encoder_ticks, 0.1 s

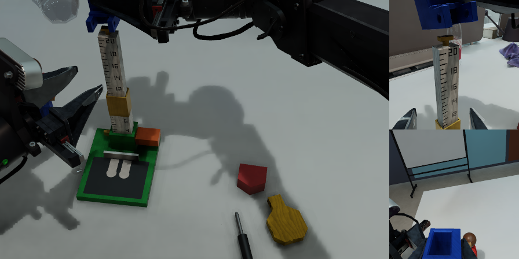R joints 29 126 106 8 -58 -2, 450 104 261, 4 99 -11, 98 -6 -17, 26. L joints -13 99 27 73 25 1, 398 137 170, 79 -61 0, -61 -79 0, 43. Camera -31 -29 623, 63 5 -77, 7 -100 0
2382,3482,3251,2143,1389,2020,26,1896,3169,2359,2879,2330,2058,43

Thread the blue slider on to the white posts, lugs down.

2384,3482,3250,2151,1393,2017,0,1896,3169,2359,2879,2330,2058,44
